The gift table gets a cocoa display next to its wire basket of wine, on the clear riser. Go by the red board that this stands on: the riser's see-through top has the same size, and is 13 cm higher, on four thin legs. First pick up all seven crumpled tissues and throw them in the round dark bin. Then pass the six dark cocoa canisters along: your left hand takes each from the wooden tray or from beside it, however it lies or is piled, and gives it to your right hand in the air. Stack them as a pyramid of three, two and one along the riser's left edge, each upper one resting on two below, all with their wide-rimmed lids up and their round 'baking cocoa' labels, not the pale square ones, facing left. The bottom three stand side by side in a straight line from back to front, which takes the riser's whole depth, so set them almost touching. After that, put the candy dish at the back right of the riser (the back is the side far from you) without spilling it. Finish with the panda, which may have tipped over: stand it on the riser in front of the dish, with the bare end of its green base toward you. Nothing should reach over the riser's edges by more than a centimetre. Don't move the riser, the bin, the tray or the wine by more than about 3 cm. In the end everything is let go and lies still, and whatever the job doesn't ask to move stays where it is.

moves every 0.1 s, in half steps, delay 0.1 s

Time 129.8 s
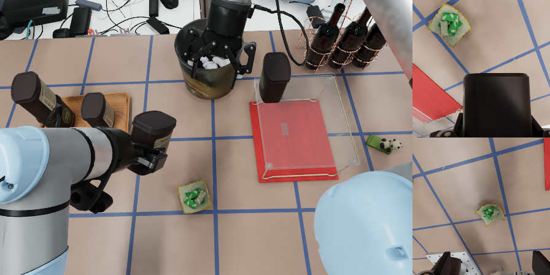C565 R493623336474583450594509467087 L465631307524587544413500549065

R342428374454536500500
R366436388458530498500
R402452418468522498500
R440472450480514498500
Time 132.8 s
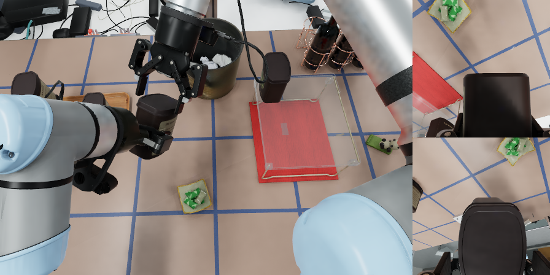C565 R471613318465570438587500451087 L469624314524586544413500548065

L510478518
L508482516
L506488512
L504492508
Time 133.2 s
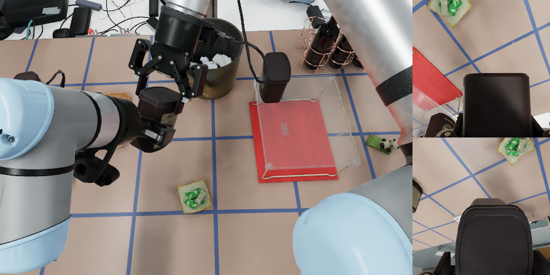C565 R471613318465570438587500451087 L470621316524586544413500548065

L502496504
hold
R500500500500500500460
R500500500500500500460
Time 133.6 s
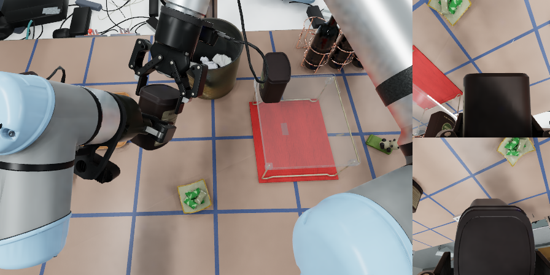C565 R471613318465570438587500451087 L470620316524586544413500548065

R500500500500500500460 L500500500
hold
R500500500500500500460 L500498500
R500500498500500500460
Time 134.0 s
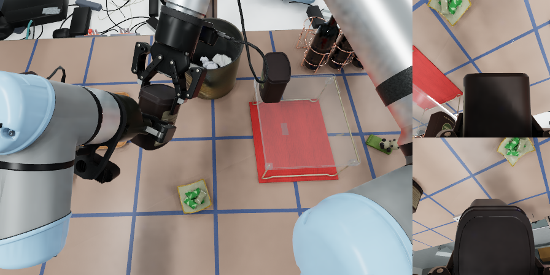C565 R471613319465570438587500451070 L470621316524586544413500548065

R500500498500500500460 L502498500500500498522
R500500498500500500460 L502498502500500498522
L502498502502500498522
L500498502502500498522
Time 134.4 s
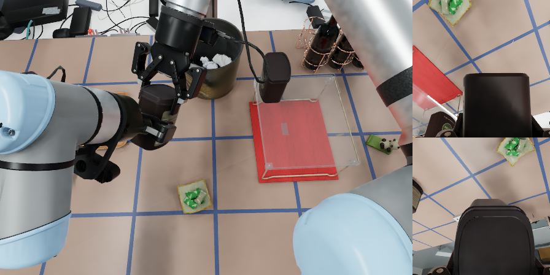C565 R471613318465570438587500450070 L470620316525586544413500549067

L496488496502500500520
L494480490
L492474484
L490468482
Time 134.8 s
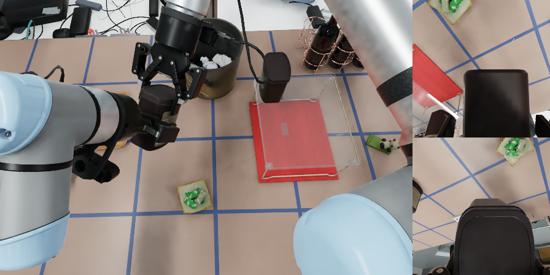C565 R471613318465570438587500451070 L470619316525586545413500548087

L488464482
L488464482
L488466482
L490468482
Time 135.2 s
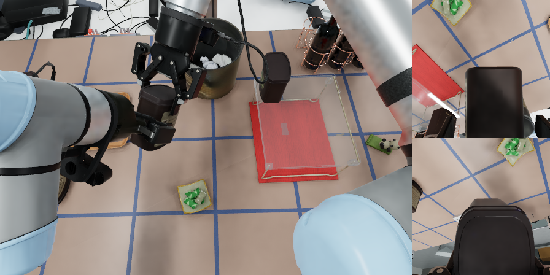C565 R471613318465570438587500451070 L469615314524586545413500548087

L492474486
L494476486
L494478488
L494480488
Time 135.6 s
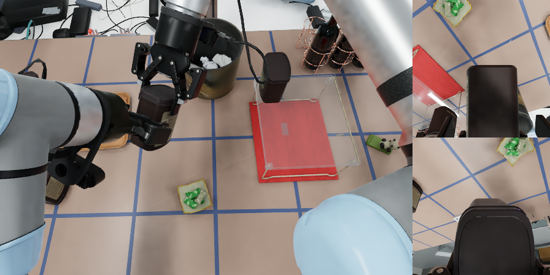C565 R471613318465570438587500451070 L468612312524586545413500548087

L494480490
L494482490
L494484492
L496484492
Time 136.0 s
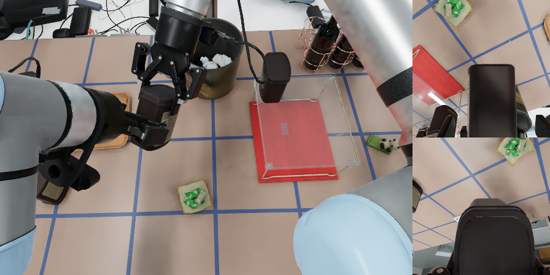C565 R471613318465570438587500451070 L467609311524586545413500548087

L496486492
L496488494
L496488494
L496490494
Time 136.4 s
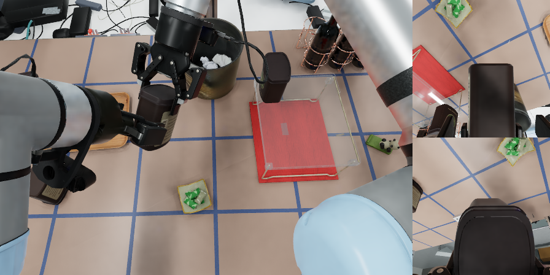C565 R471613318465570438587500451070 L467608310524586545413500548087

L498490494
L498492494
L498492496
L498492496
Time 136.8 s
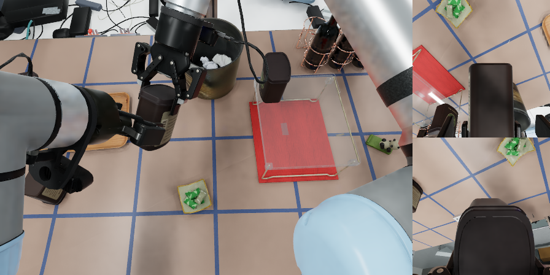C565 R471613318465570438587500451070 L466607309524586545413500548087

L498492496
L498492496
L496492496
L496492496
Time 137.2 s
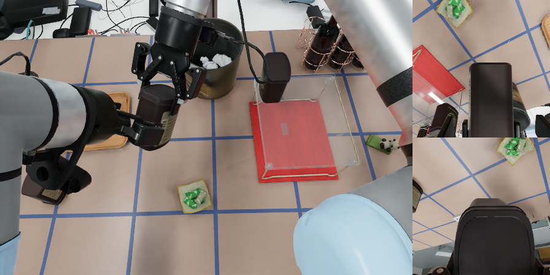C565 R471613318465570438587500451070 L466606309524586545413500548087

L496492496
L498492496
L498494496
L500496496
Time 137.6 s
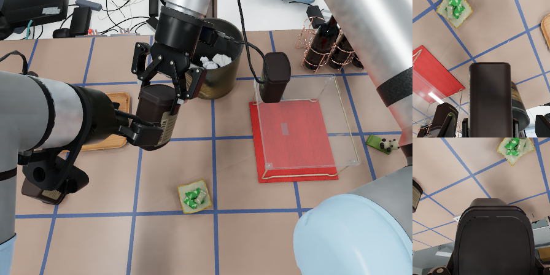C565 R471613318465570438587500451070 L466605309524586545413500548087

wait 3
R506504504504498500490
R524514512510494500490
R554528526522488502490
R588544540536480502490
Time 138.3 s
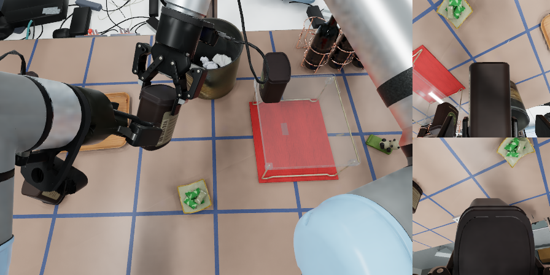C565 R473614319466572439588501452070 L466605308524586545413500548087

R626562554548472502490
R658576562560466500490
R688586566568462496490
R710592564572458492490
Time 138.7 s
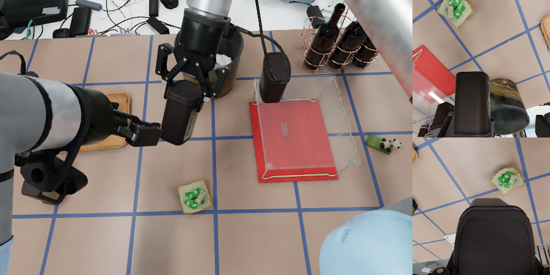C565 R488622326472583452593511464070 L466605308525586545413500548087

R724594558574456486490
R732592548572456480490
R728584536568458476490
R716574524560462472490
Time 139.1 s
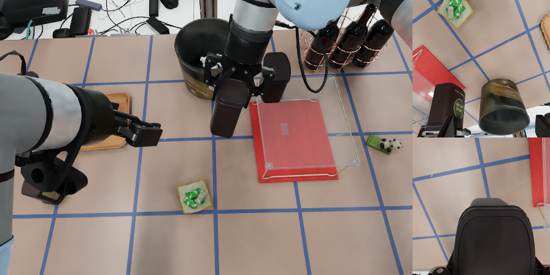C565 R515633333483595475598513485070 L466605308525586545413500549087

R694562512552468472490
R662548502542474474490
R620534498530482480490
R578522496520488486490
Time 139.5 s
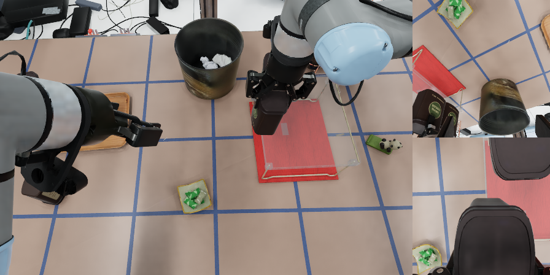C565 R535640334495600493600505499070 L466605308525586545413500549087

R544512498512494492490
R524506500506496496490
R512502500
R506500500
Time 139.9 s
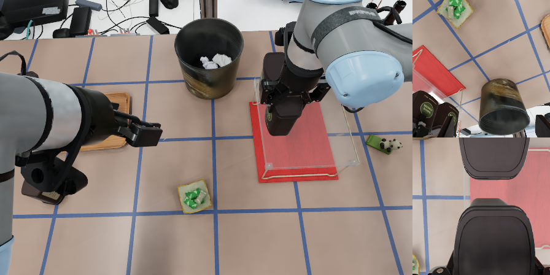C565 R543642334499600499600501503070 L466605308525586545413500549087

hold
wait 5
L484510508498498502500
L444542528492494506500
L382588552486486514500
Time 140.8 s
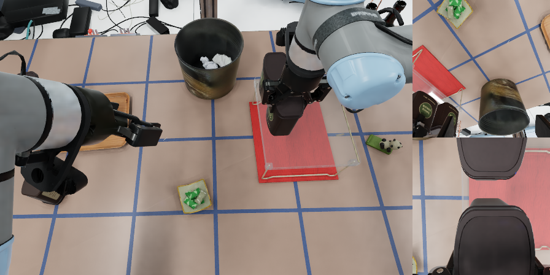C565 R543642334500600499600500503070 L465605309524586545412499548087

L310640568476478522500
L332624556478480520500
L280656550470476522500
L332618532476482516500
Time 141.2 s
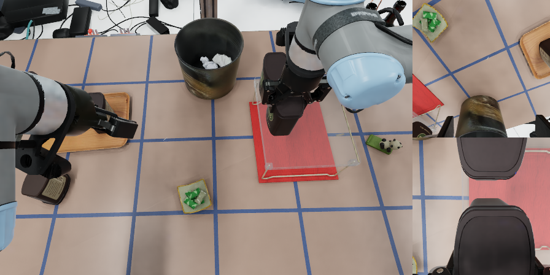C565 R543642334500600499600500503070 L445620316513591538409496541087

L280652516468476518500
L330618506474482514500
L280650484466478514500
L330616482474482510500
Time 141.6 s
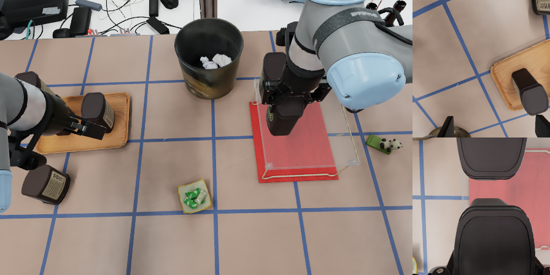C565 R543642334500600499600500503070 L422636319504596528406494533087

L292642454466480508500
L276656426460478506500
L318626432468482504500
L320628414466482500500
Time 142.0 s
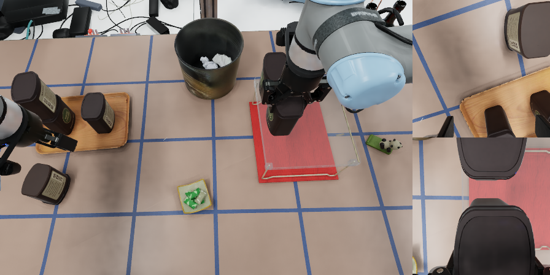C565 R543642334500600499600500503070 L396653313498599514404495526087

L346614410470484498500
L376594420474486496500
L416566440482490498500
L450540462488494498500
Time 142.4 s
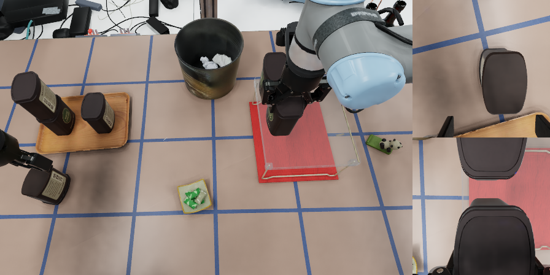C565 R543642334500600499600500503070 L379666304499600502402498520087

L474522478494496500500
L488510490
L494506494
L498502498
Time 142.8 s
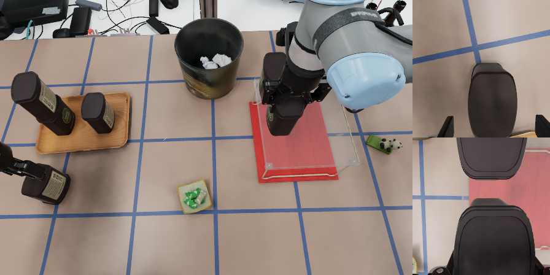C565 R543642334500600499600500503070 L376668301499600499402499518087

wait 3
R500502506 L500514500
R500506512 L500526500
R498510518 L500536500
R498512522 L500544498
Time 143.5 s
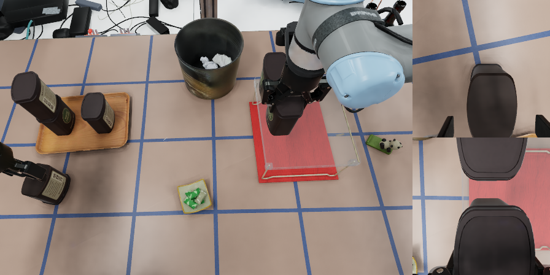C565 R543642334500600499600500503070 L376670301499600499402499518087

R498510522500502500490 L500542498500500498500
R500512520 L500544498
R500514520 L500544498
R500516518 L500546500
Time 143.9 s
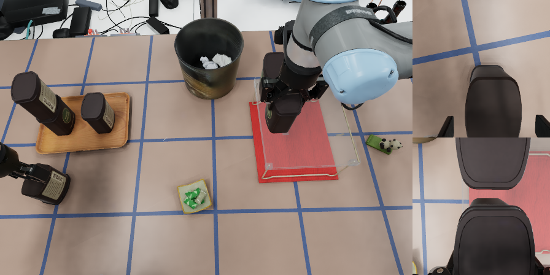C565 R543644337500600499600500503070 L376675301499600499402499518087

R500514514 L500540500
R500516510 L500538500
R500520508 L500536500
R500520504 L500530500
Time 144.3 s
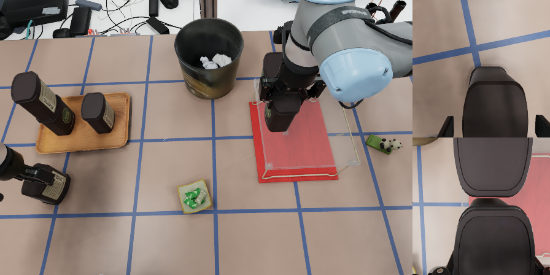C565 R543646339500600499600500503070 L375680301499600499402500518087

R500520502 L500526500
R500518500 L500518500
R500516500 L500512500
R500512500 L500506500
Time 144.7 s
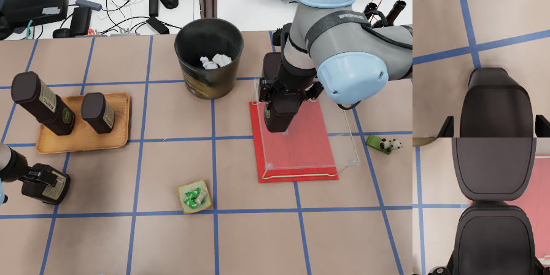C565 R543648339500600499600500503070 L375683301499600499402500518087

R500510500
R500508500500500500517 L502502500502502500460
R500506500500500500517 L502500500502502500460
R500504498500500500517 L502500500502502500460
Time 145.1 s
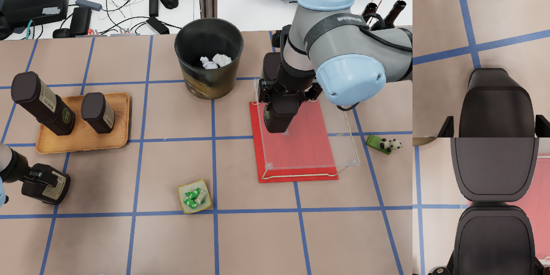C565 R543649339500600499600500503070 L375684301499600499402500518087

R500504498500500500517
R500502498500500500516 L500498500500500500460
L500498500500500500460
R500490498 L500490500500500500460
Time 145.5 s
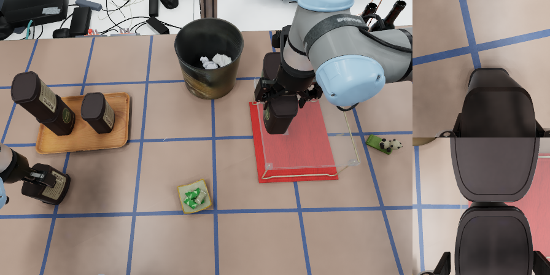C565 R543649339500600499600500503087 L376684301499600500402500519066

R500478500 L500482500500500500460
R502466500 L500474500
R500468500 L498474502
R500464500 L498474502
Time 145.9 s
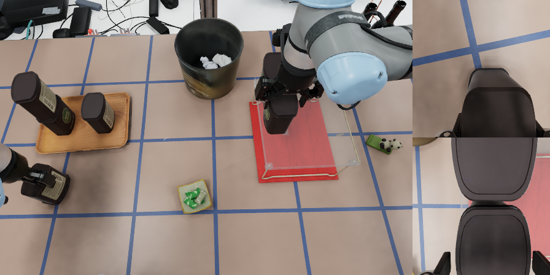C565 R543647339500600499600500503087 L376682300500600499402500519066

R500460500 L498472502
R500456500 L500470502
R500452500 L500470502
R500450498 L500468502
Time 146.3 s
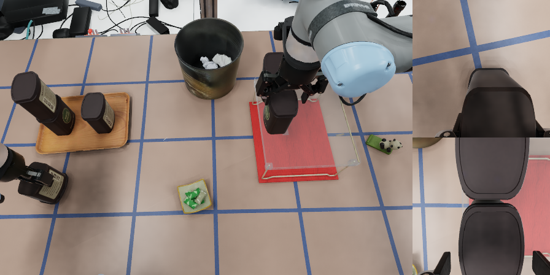C565 R543642339500600499600500503087 L376680300500600499402500519066

R500458498 L500472502
R500468498 L500478502
R500480498 L500484502
R500488500 L500490502
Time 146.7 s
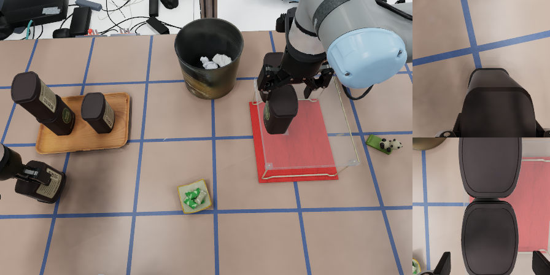C565 R543638339500600499600500503087 L376677300500600499402500519066

R500494500 L500492502
R500496500 L500494502
hold
hold
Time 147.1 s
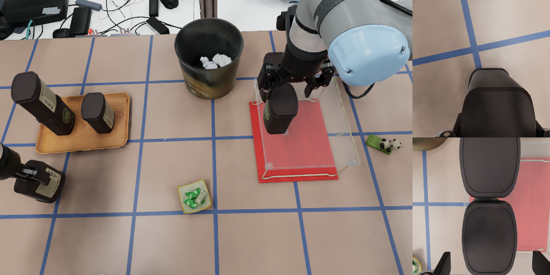C565 R543637339500600499600500503087 L376676301500600500402500519066

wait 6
L502502500500500498490
L510504498498498494490
L522506496494494490490
L538510492490490482490
L556512488486486476490
L574514484480482470490
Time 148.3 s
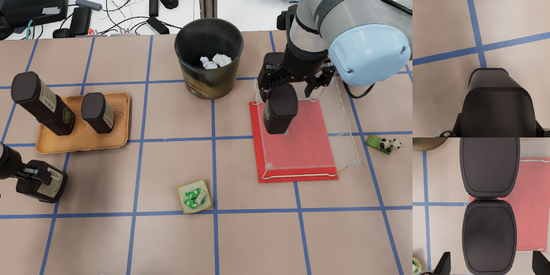C565 R543637339500600499600500503087 L379677300505600497401505516066

L590512478474478464490
L606506474468474458490
L620498468462470454490
L632488464456466450490
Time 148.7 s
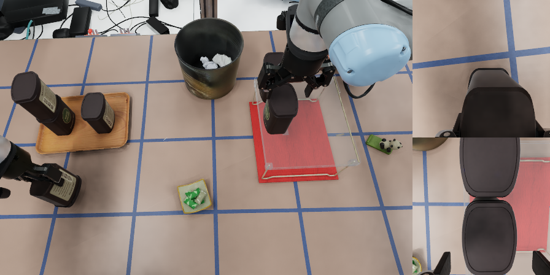C565 R543637339500600499600500503087 L390678298521597488402521505066

L642474458448462448490
L648460456442458448490
L652442454434454448490
L654424456426452450490
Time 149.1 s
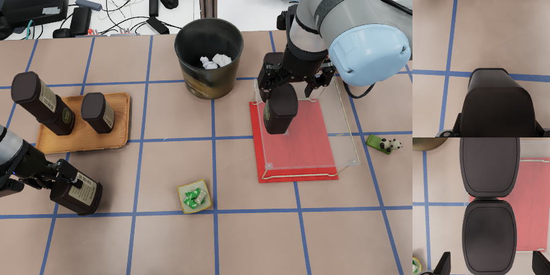C565 R543637339500600499600500503087 L407674293544586473410541483066

L654408458420450452490
L650390464412450454490
L646376472406450458490
L638362480400452462490
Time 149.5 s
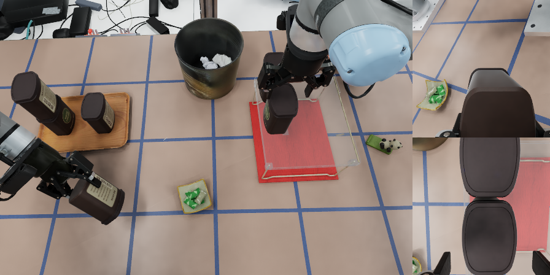C565 R543637339500600499600500503087 L426663288567563459426546451066

L630352492396454464490
L618344502392456468490
L608340516390458472490
L598340528388462478490
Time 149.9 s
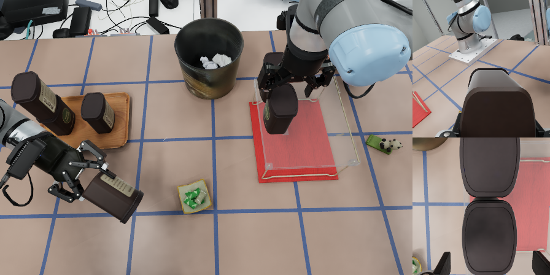C565 R543637339500600499600500503087 L441645286582532453445528422066

L586342538386466480490
L576348548388470484490
L568358558390474486490
L558368564392478490490
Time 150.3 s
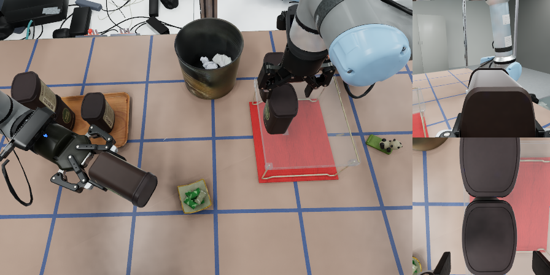C565 R543637339500600499600500503087 L451628290590507456457496410066

L550380568398482492490
L544394570404486494490
L538408568412488494490
L532422564420490496490
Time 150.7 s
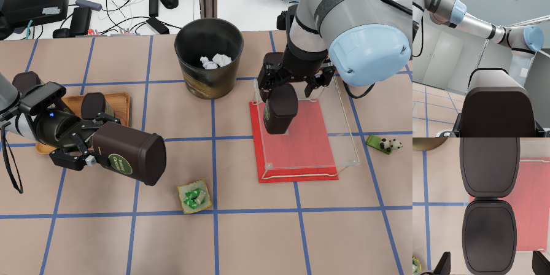C565 R543637339500600499600500503087 L457613298593486466463460416066

L526434560430492496490
L520448552440494498490
L516460542452496498490
L510474530466498498490
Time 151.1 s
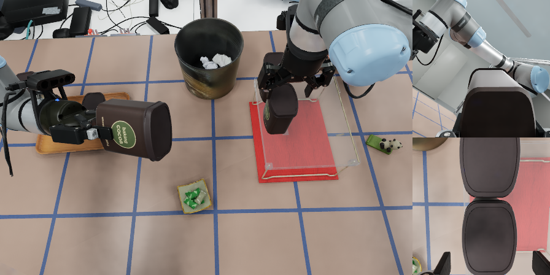C565 R543637339500600499600500503087 L461604305594476475465437430066

L506484520478498498490
L504492512486500500490
L502496508492500500490
L500500504
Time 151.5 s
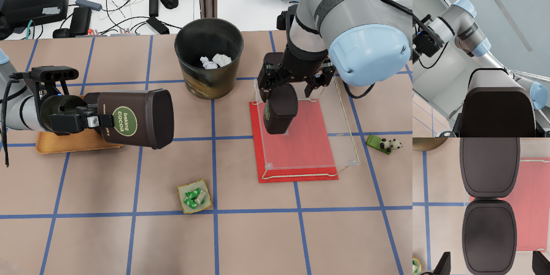C565 R543637339500600499600500503087 L462602308594473479465430438066

hold
hold
R494498496500498502500
R474494486498492510500
R442486472496482522500
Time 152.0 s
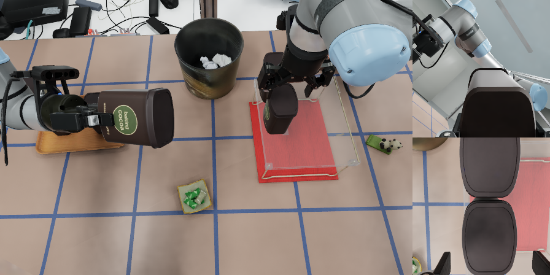C565 R542637339499600499600501503087 L462601308594473479465429439066

R406472452494470538500
R372454434494460552500
R342434418496450566500
R320412406500442578500
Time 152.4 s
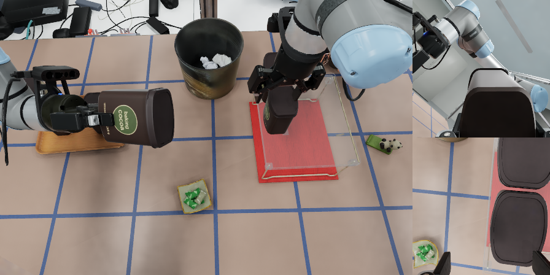C565 R530633333483598495597518516087 L462602308594472479465429439066

R308388398504438586500
R306368392510438590500
R314350392514442592500
R328340396518446592500
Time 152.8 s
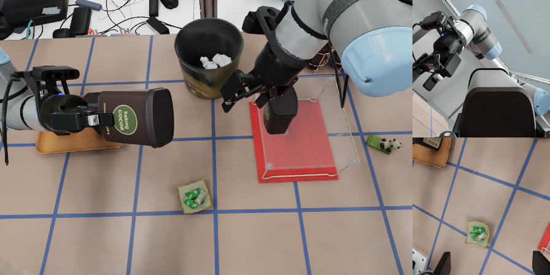C565 R507620321451586488578549539087 L462602308594472479465429439066

R350338406520454586500
R374348418520462578500
R402368434518470564500
R430398450516480548500
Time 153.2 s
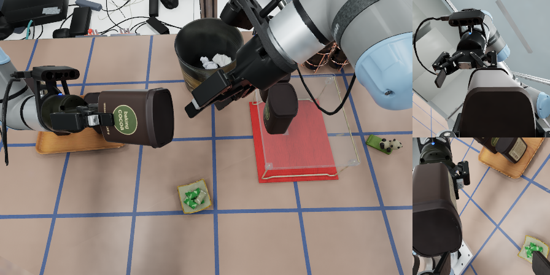C565 R489602310427566482548568556087 L462602308594472479465429439066

R458432468510488532500
R476460480506492518500
R488478490504496510500
R494488494
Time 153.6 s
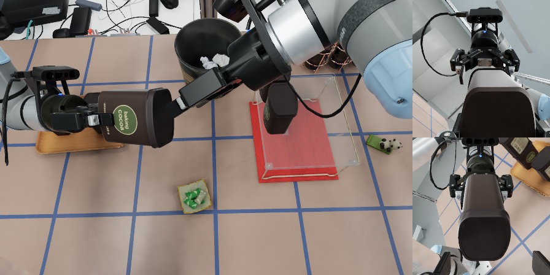C565 R484594306420557481536571561087 L462602308594472479465429439066

R498494496
R500496498
hold
hold
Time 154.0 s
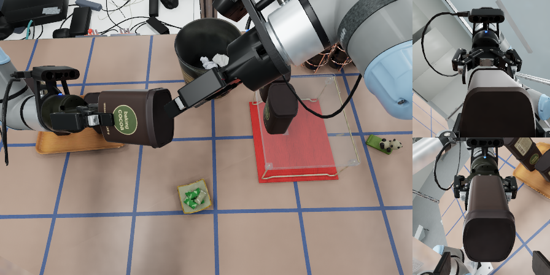C565 R484594306419556481535571562087 L462602308594472479465429439066

hold
R490504496
R482512494
R472518492
R466524490
R462528490498500498500
R468524492
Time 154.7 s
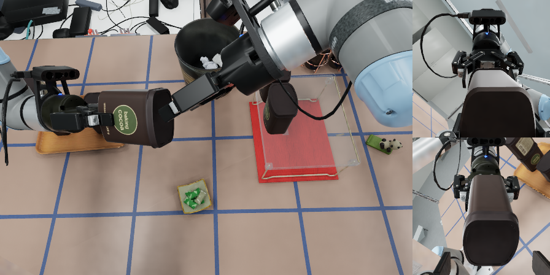C565 R481596305419556481535571562087 L462602308594472479465429439066

R468524492
R468526492
R466526492
R464528492
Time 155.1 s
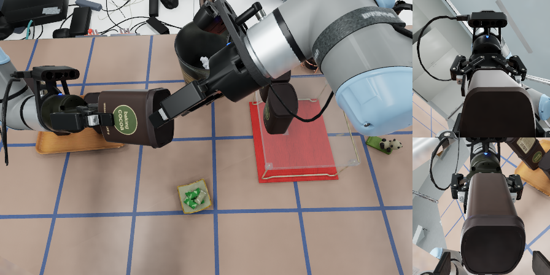C565 R477598304420556481535571561087 L462602308594472479465429439066

R464528492
R464528492
R472522494
R478518494
